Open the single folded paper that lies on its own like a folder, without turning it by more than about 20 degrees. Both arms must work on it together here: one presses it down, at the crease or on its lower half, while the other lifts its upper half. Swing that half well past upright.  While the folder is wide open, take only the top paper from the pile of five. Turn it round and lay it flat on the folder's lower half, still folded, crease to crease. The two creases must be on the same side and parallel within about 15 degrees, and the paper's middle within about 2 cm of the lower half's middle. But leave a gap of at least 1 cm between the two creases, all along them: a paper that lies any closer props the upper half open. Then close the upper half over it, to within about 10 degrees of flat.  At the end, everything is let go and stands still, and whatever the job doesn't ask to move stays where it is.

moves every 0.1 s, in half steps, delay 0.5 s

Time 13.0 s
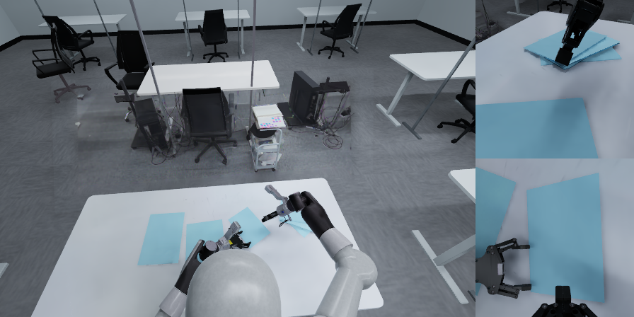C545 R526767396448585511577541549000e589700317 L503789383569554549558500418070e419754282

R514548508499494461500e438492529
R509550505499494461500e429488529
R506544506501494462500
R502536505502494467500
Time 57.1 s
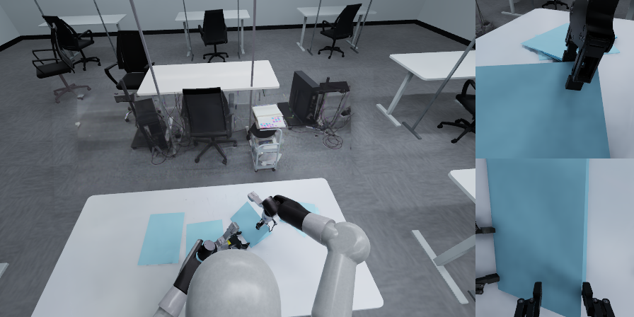C545 R525772392492597521584495554046e576672324 L502792384570554546555500417070e418754284

R491496492 L504502497
R495502497e504510500 L504502497
R497504498e506510501 L504502497
R499506497 L504502497
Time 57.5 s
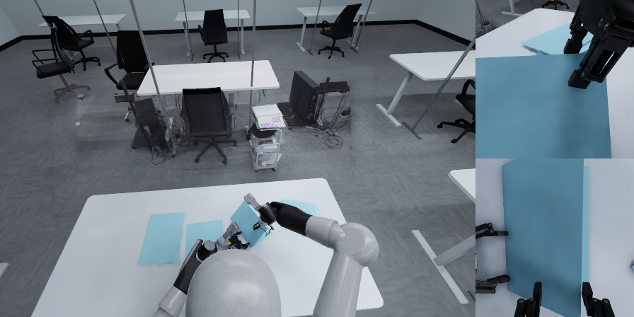C545 R520766389494594533583487553046e578668321 L501792384570554547555500417070e418754284

R499506497 L505502498
R499506497 L505502498
R499506497 L504502497
R499506497 L504502497
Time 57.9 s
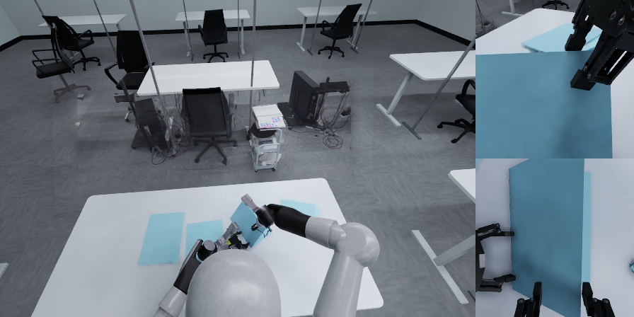C545 R518764388495593535583484554046e578667321 L501792384570554547555500417070e418754284

R499506497 L504502497
R499506497 L504502497
R499506497 L504502497
R499506497 L505502496
R507492504497498510500 L505502496500502500460
R516478509493498517500 L502500497500502500460
R528470520492500527500 L497496494500502500464
R542466535495504534500 L491492495499500502483
R559478554497508535500 L494484494500500500494
R564494561497508535500 L497474498
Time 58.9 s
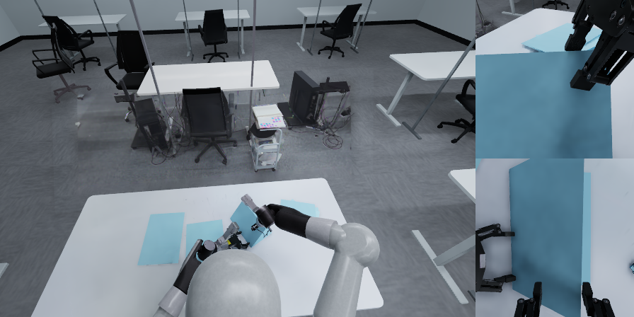C545 R518764388493593535583486555046e580668321 L501792384570554547555500417065e418754284

R557522562496510537500 L500464504499500502500
R551542561496512537500 L500460509497498505500
R538558547496510528500e502568508 L508438523495502509500
R526564535497510521500e496566511 L514428533491504511500
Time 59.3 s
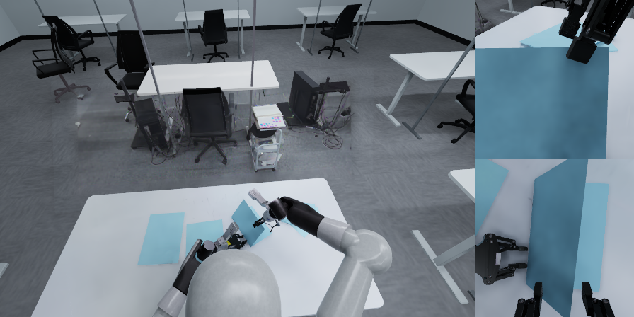C545 R520758390471592528581508558046e587670317 L501792383570555546555500416026e418754283

R512564527497508521500 L519412545493504512500
R516548520498506512500 L515436531498504508500
R508552518498508512500 L516446529499504506500
R498562520498510520500 L518458526493504508500
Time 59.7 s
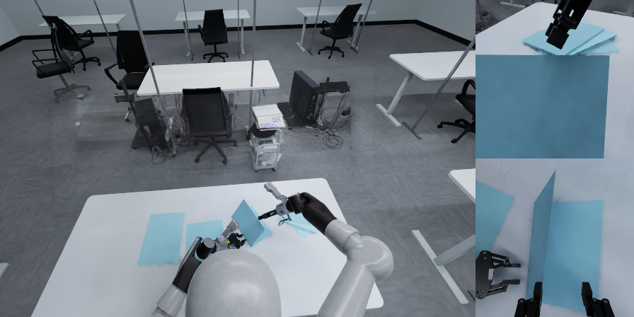C545 R526762400448582525577533554046e591679316 L500788383567560543555498417025e417753286

R498570512496508519500 L521452528497504505500
R500562509496504507500 L522448531496504507500
R496554507497504501500 L524446534492504509500
R501536507e487530502 L536432543493502512500
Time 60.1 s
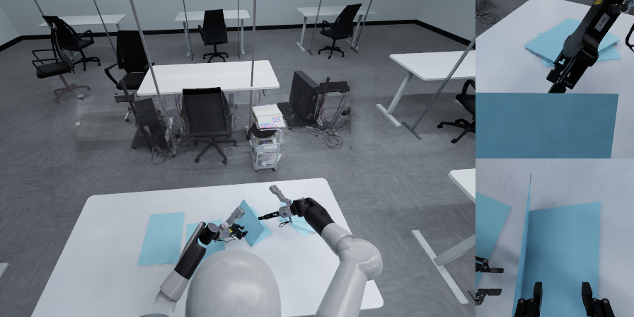C545 R526771404437573525573546550046e588690318 L502777388563568538554497416025e419747299

R511522504 L542432540492502514500
R515514506 L550428537491504516500
R519512506 L533448527497502510500
R518510508 L542470528495500513500
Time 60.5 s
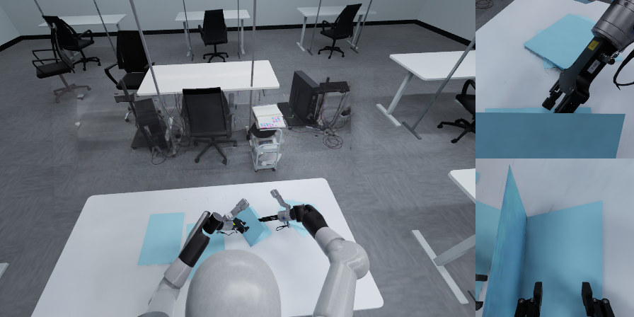C545 R522782405429566525568556547046e584699321 L504770393559574532553494415025e423740310

R516510509 L553494532488498521500e567372556
R517512507 L548496525492500518500e563390542
R517512507 L518510526498500515500e551430519
R518508508 L513522514501500507500
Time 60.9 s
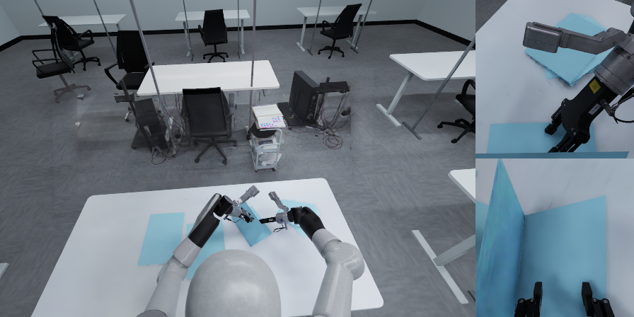C545 R520785404428565524568557546046e582703321 L511760400551582525552493415025e432724324

R518506508 L517526503
R518506508 L514516496
R518506508 L508508493
R517506507 L493490487
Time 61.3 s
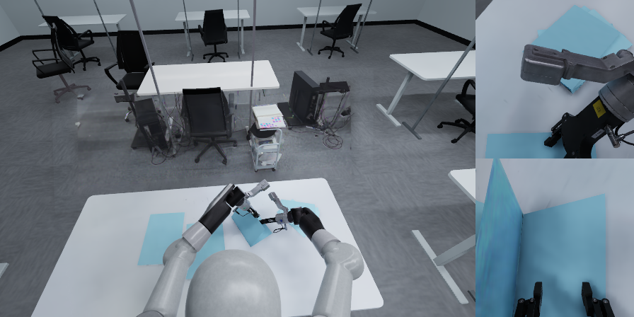C545 R520786404428565524568557546046e582703321 L518761405542589519553493416025e441708332

R515506506 L477478480
R511506504 L461468471499502493500e416508503
R508504502 L453464465501504489500e391490503
R504504500 L460476482503502495500
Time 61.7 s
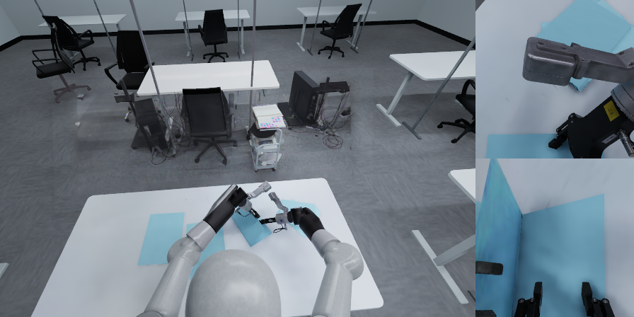C545 R520786405428565525568557546045e581704321 L519766406539590519554495416025e444707332

R504504500 L458480481508502491500
R504504500 L458476465508504482500
R503502499 L445478463506504481500
L448484462507504479500e398518457
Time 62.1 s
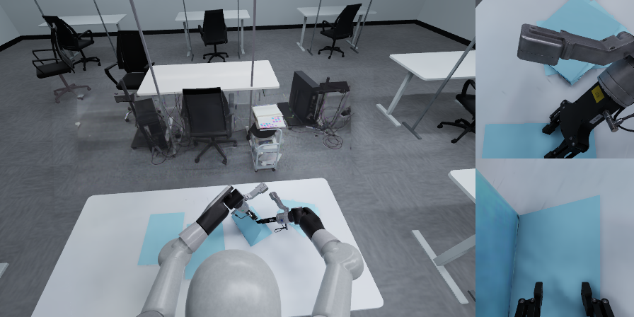C545 R521787405429566526569556546045e581704321 L514762400542589518553492415025e434709332

R501502498 L447490459509504475500e394516448
R501502498 L439498461509502480500
L445506460512502479500
L447510459514502476500
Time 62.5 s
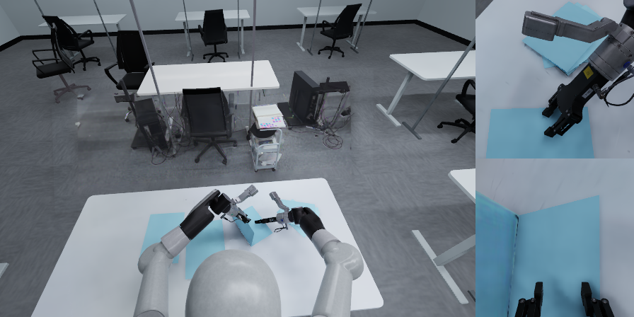C545 R522787406430566526569556546044e581704321 L504758395549584521551492414025e416712328

L445518460513500477500
L452520464511500481500
L465520469510500483500
L471518474508500486500
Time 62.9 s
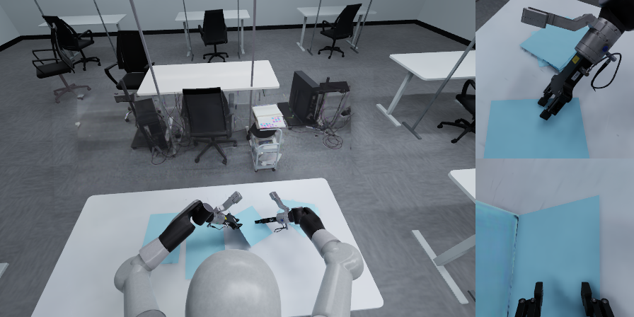C545 R522787406430566526569556546044e581704321 L494757388562574526548491413025e397716318

L477516480507500488500
L485508487505500491500
L490506490504502493500
L493500492506502494500
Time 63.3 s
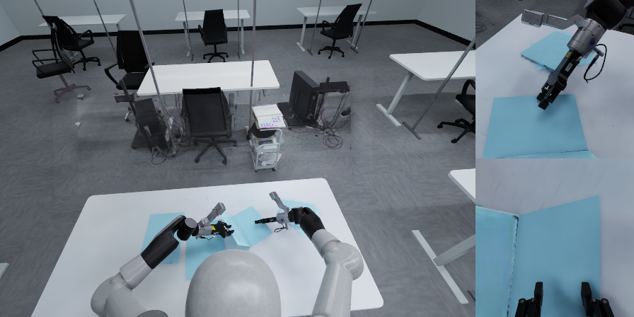C545 R522787406430566526569556546044e581704321 L484761381572562532546492412025e383719303

L492504493506500494500
L494502494506500494500
L494502494503500495500
L493502496503500495500
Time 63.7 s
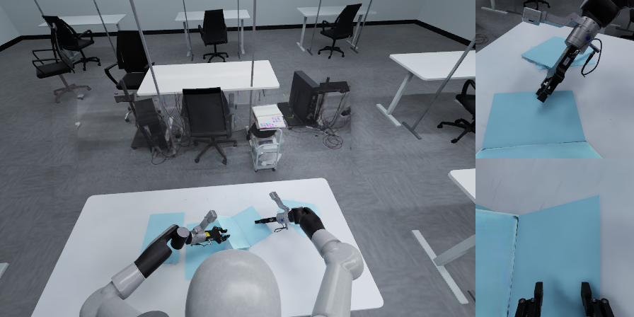C545 R522787406430566526569555546044e581704321 L479765378576555534546492411025e378719296

L496500495503500495500
L497498496
L501492498
L503490502
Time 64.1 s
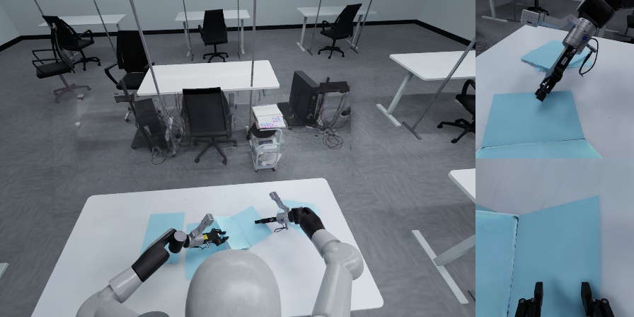C545 R522787406430566526569555546044e581704321 L477767377578552535545493411025e377719293

L504490500
L504490500
L504490500
L503492502
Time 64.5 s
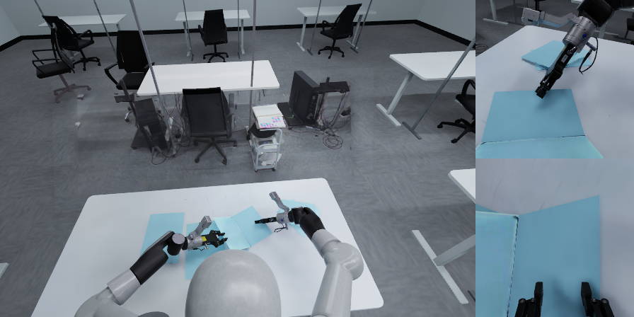C545 R522787406430566526569555546044e581704321 L476769376578551536546492411025e376719292

L502494501
L502496501
hold
hold
hold
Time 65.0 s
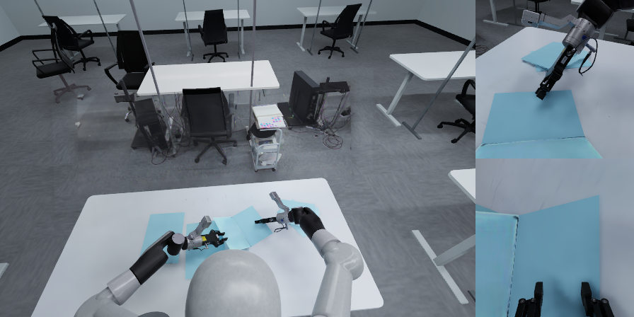C545 R522787406430566526569555546044e581704321 L476768376579550536545493411025e376719292

hold
R501486498500500500483 L499494511501508498500
R501470498500500500483 L494488522501514498500
R516446500505492491489 L471478511503508499500
R529428505511486481500 L451470489
R524440511511490485500 L455480486
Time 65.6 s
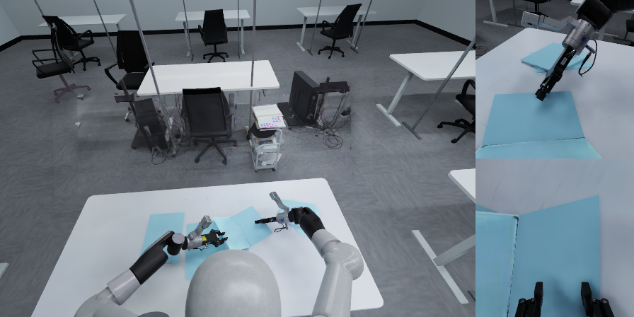C545 R522787406430566526569555546044e582703321 L476767376579550536545493411025e376719292

R529454509511490488500 L462516481502498497500
R545466502510488483500 L464542471505500491500
R543464506509490484500 L460552469501500494500
R543466506511488485500 L472562477499500497500
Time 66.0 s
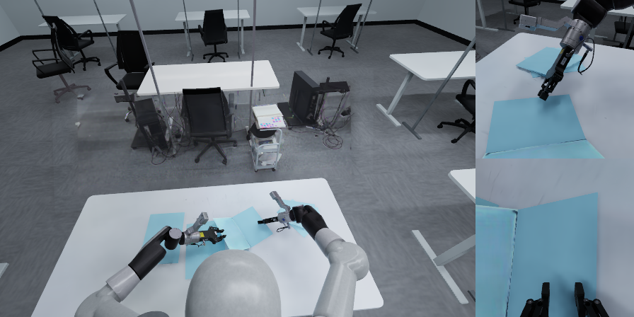C545 R526783404434571524572550549029e585699320 L473763377582548531539493408025e375718293

R549470502511486481500e518482487 L481574485501498498500
R543472506509490484500e518486487 L487568486
R541472505510490487500 L517548503
R554476503511486481500 L545532523
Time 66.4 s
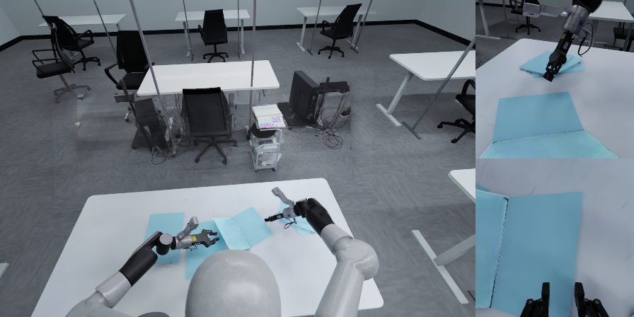C545 R535777404443579524574536557029e588691319 L465765374584543533539495408025e371715287

R543478506511488485500 L546520521
R541478505511488485500 L523508508e518522508
R552482502511486481500 L504506500e507512499
R542482503508490486500 L501504498
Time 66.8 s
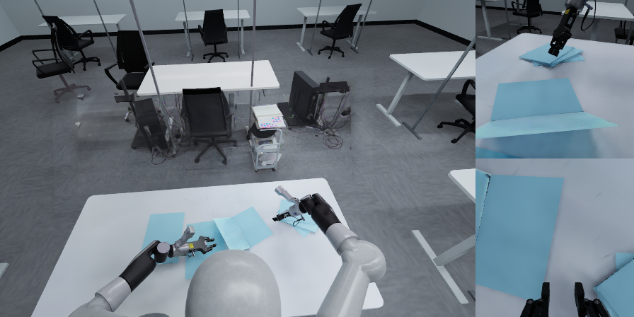C545 R546775404454585524573522565029e591687317 L462777372584542535540495409025e372718285

R542484503508488486500 L501504498
R552486502511484481500
R542484503509488484500e516498484
R541486505509490484500e516500484
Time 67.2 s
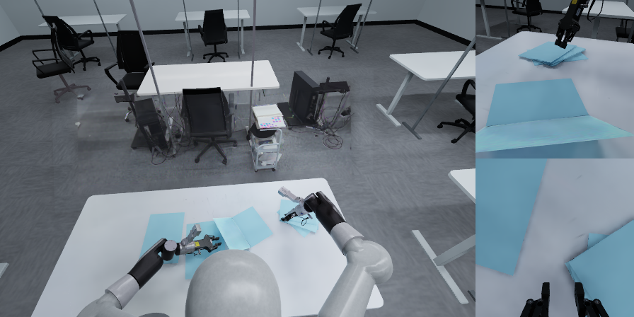C545 R559773404465590526569506572029e594684315 L468780375584542534540495409025e376723288

R549490502510486483500
R541490500508488486500
R542488503508490486500
R553490504511486481500
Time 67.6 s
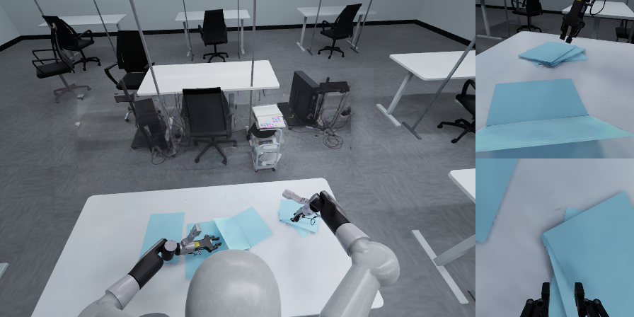C545 R571772404476593528562492578029e596681312 L468780375584542534540495409025e376723288

R542492503509488484500
R543494501509488484500e518508480
R551494503509486480500e522512478
R539498499507490488500
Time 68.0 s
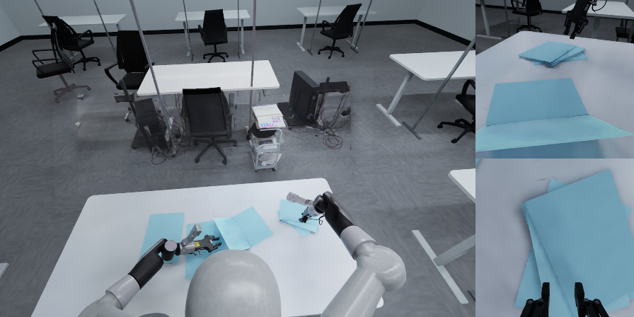C545 R581772403486594531555481581029e598680310 L468780375584542534540495408025e376723288

R536500502507490488500
R542500503509488484500
R541498500509490484500
R520496502504494493500
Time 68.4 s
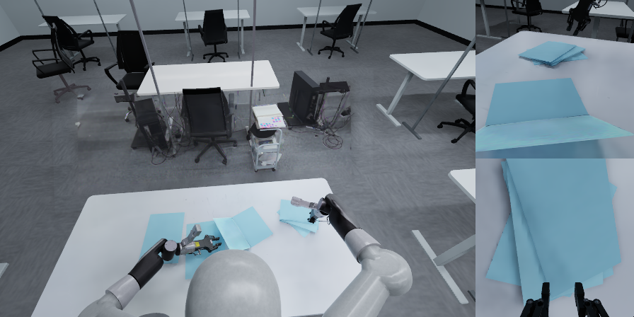C545 R595772404499593537542467584029e601680306 L468780375584542534540495408025e376723288

R512498502503494495500
R515500506504494493500e509514489
R512504502504494493500e511516488
R507506499504496497500
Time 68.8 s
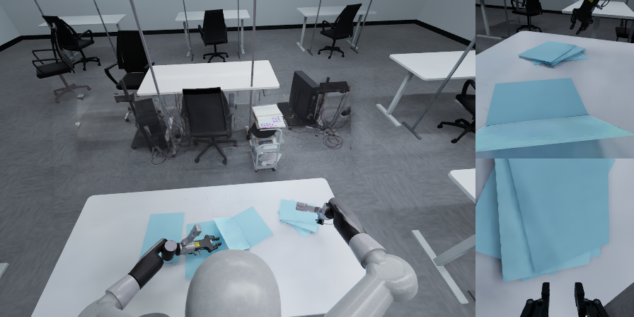C545 R604773403507591541532459585029e604681304 L468780375584542534540495408025e376723288

R506502501504496497500
R503500502503496499500
R501500503501496498500
R503500502502496497500
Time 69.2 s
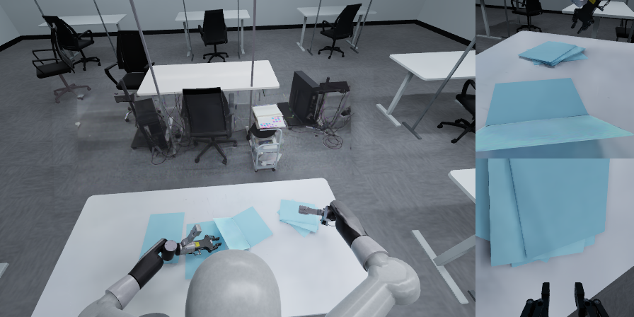C545 R611774403513588545524453585029e605682302 L468780375584542534540495408025e376723288

R504500505
hold
R495496504
R493494505
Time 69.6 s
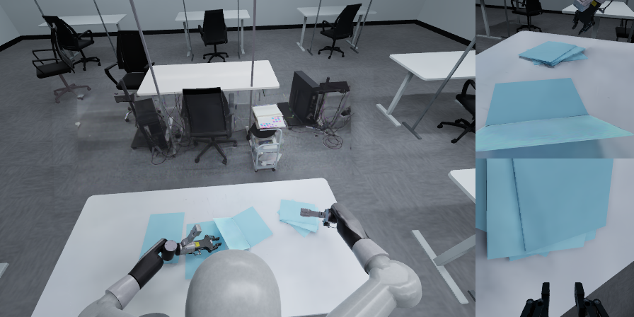C545 R614775403515587547520451585029e606683300 L468780375584542534540495408025e376723288

R493494505
R494494503
R495496502
R496498503
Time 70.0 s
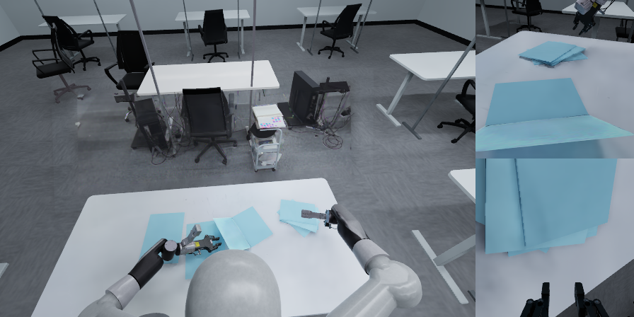C545 R615776403517586547518450585029e607684300 L468780375584542534540495408025e376723288

hold
hold
hold
hold
